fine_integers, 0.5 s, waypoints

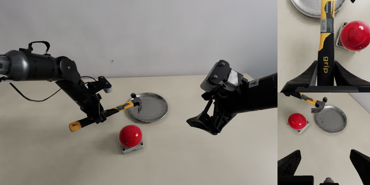R 231 -183 209, 49 40 -78, 75 -64 14, 100. L 305 132 111, 12 -25 -96, -86 -51 2, 31. Camera -13 -13 477, 77 0 -64, -2 -100 -3
23143,-18288,20932,-25324,-12518,-9786,9960,30487,13158,11091,25785,-14648,3372,3056

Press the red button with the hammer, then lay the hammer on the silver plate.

25591,-12737,19304,-22132,-16473,-6942,9960,28363,6647,12902,21628,-19319,3315,0
